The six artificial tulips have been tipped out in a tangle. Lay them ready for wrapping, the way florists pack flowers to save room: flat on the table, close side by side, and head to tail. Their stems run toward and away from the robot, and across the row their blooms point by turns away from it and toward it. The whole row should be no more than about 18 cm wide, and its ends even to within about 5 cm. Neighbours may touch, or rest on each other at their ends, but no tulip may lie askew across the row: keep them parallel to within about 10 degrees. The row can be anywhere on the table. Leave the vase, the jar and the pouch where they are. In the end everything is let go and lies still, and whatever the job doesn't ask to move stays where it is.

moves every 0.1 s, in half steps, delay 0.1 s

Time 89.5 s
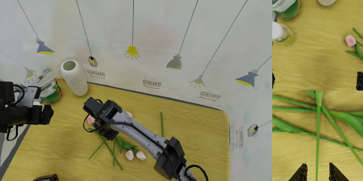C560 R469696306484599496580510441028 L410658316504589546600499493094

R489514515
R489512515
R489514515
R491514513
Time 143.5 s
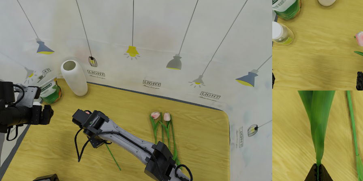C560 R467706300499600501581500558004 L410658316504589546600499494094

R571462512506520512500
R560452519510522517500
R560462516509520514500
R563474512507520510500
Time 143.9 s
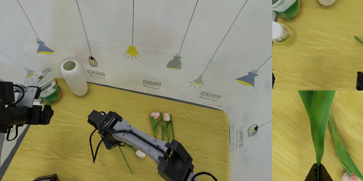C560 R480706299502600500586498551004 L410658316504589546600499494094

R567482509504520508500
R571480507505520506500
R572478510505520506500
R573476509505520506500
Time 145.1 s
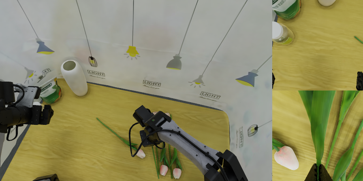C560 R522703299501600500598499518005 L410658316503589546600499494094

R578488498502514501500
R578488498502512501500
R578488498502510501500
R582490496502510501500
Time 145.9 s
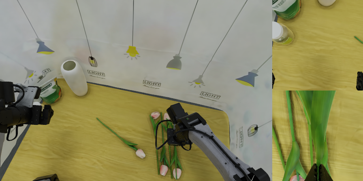C560 R548703298501600499600499497005 L410658316503589546600499494094

R566526494500490500500
R541550498502488501500
R518564503503488502500
R500566510506488502500
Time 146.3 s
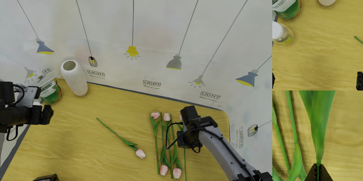C560 R560709296502600497600498495005 L410658316503589546600499494094

R495566516506490502500
R484552518505492504500
R475538517505494504500
R474520516505494504500
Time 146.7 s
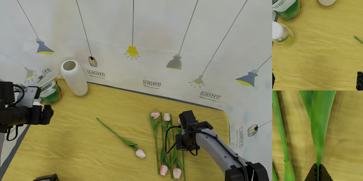C560 R560718296502600498600498497005 L410658316503589546600499494094

R476510510
R485508504
R488506499
R491506499497500500514
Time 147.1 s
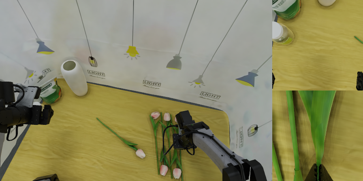C560 R557719298501600501600499499005 L410658316503589546600499494094

R492506497496500499506
R494506498
R497506498
R496504499
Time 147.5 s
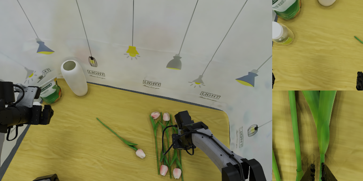C560 R557720298501600500600499499011 L410658316503589546600499494094

hold
hold
R497500500
hold
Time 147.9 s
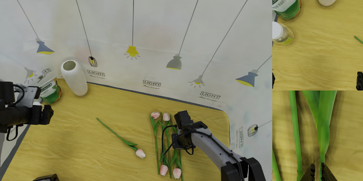C560 R556720298501600500600499499011 L410658316503589546600499494094

R498488499506498502500
R500478500510498503500
R500460500520498507500
R500446500527500507500
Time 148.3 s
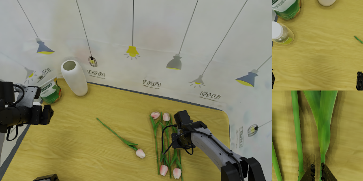C560 R556719298501600501600499499011 L410658316503589546600499494094

R500424500537500510505
R499412502543500509505
R495396504544500505509
R489386505538502498507
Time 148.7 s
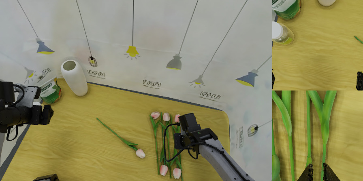C560 R555708300495598520600505501017 L410658316503589546600499494094

R487382508531504491510
R489372519531508485507
R503404517523510485500
R520442507517512487500
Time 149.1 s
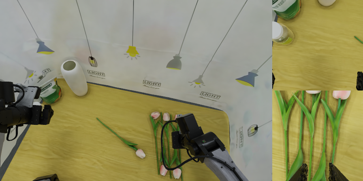C560 R548691301494594534600505505028 L410658316503589546600499494094

R531476498508512489500
R528480498509510491500
R523478502510508493500
R521478505511508495500
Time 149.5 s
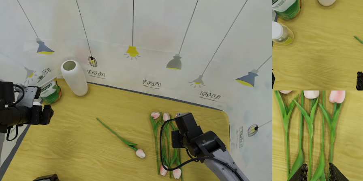C560 R549689301498594535600501502028 L410658316503589546600499494094

R516480505510506497500
R509484504507504498500
R505492504
R502494504
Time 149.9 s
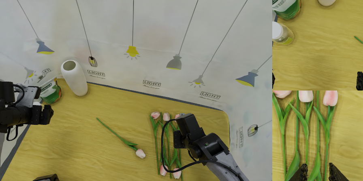C560 R551687301501592538600499500028 L410658316503589546600499494094

R500496503
R498496503
hold
hold
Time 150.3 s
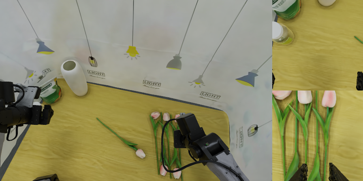C560 R551686301501592539600499500028 L410658316503589546600499494094

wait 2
R493500502500496500500
R477496511497490500500
R455492521494480498500
R427492536488468496500
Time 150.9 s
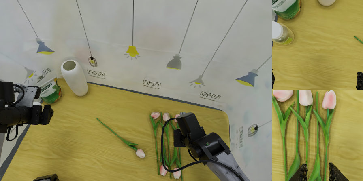C560 R551685302501592540600499500028 L410658316503589546600499494094

R397500539482456494500
R374510537477446491500
R353520532474440491500
R339534521471436492500
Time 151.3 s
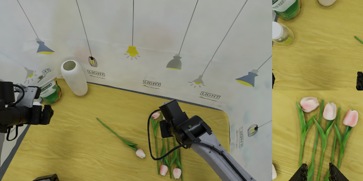C560 R534682312497594535598496519028 L410658316503589546600499494094

R331550508470434490500
R330566492468432489500
R336578477468434489500
R348588464468438489500
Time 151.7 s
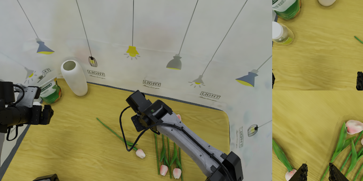C560 R506686318493596525587494549028 L410658316503589546600499494094

R369590452471444489500
R393588447473450490500
R422578448474458491500
R450562456479470492500
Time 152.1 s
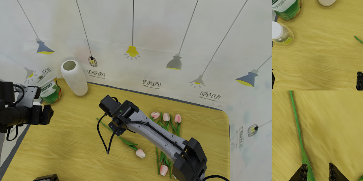C560 R484697314492598515571495570028 L410658316503589546600499494094

R478544466482480494500
R493534472484488495500
R498530476485490497500
R498530476485492497500
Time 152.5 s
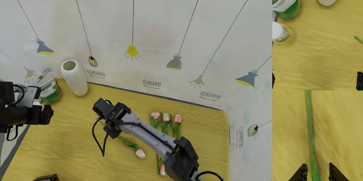C560 R480699312492599512566496575028 L410658316503589546600499494094

R498530479486492495500
R498530479486492495500
R499528482488494496500
R499520484491494499500
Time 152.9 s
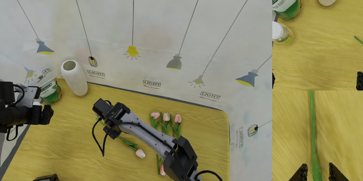C560 R480701311493599509565498576028 L410658316503589546600499494094

R498510489
R500506493
R502506494
R504506495
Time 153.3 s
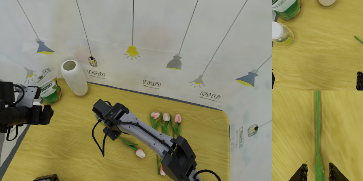C560 R479703310492599506563500578028 L410658316503589546600499494094

R504506498
hold
hold
hold
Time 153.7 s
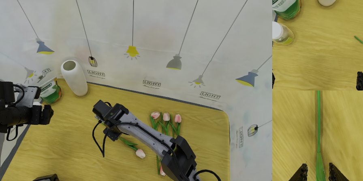C560 R480704309493600505563500578028 L410658316503589546600499494094

hold
R499496504
R499496504
R498496503
R498496503
R500496503
R500496503
R498526503496500495500
R496554505493498490500
R498580503491498486500
R498596503489498482500
R498572503492498487500
R494546505496498492500
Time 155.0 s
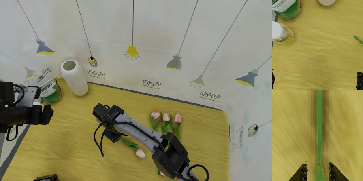C560 R481716309501600499563500578028 L410658316503589546600499494094

R492524507
R490516507500498500500
R491516506
R494516505
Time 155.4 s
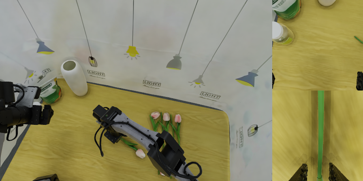C560 R481720308504600497563500578028 L410658316503589546600499494094

R492512507500498500495
R494510505501498498495
R494510505501498498494
R494508505501498498494
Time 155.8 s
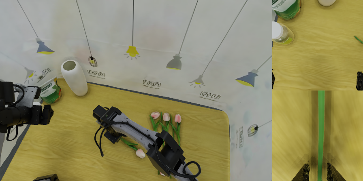C560 R481721309504600497562500578023 L410658316503589546600499494094

R494506505500498500494
R496504502500498500494
R500502500498498499494
R500502500498500499495
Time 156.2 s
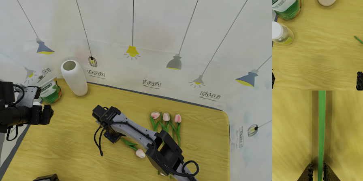C560 R480722309504600497562500579014 L410658316503589546600499494094

R501502498498500499495
R505502496500500497495
R505500496500500497495
R505500496500500497495
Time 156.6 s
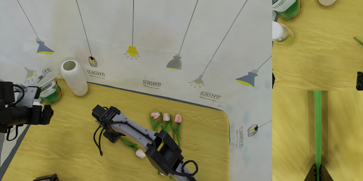C560 R479722310503600497562500579005 L410658316503589546600499494094

R505500496
R505500496
R505500496
R505500496
R505490496500500500507
R505478496502500501500
R505448496
R505416496
